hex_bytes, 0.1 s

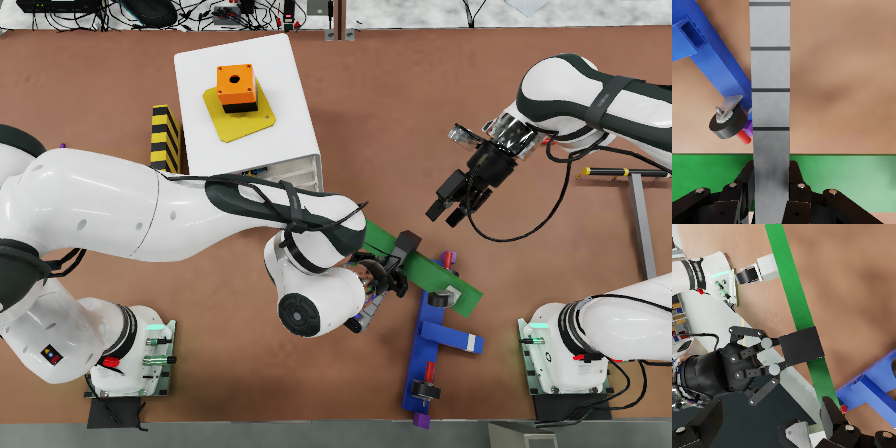R 202 744 289, -58 59 -56, 63 76 14, 84. L 119 851 226, 49 77 41, -77 16 61, 30. Camera 1039, 0 93 36, 100 1 0

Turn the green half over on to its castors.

80F81181088E7CE95A05378980C76B84971D8A8FFF
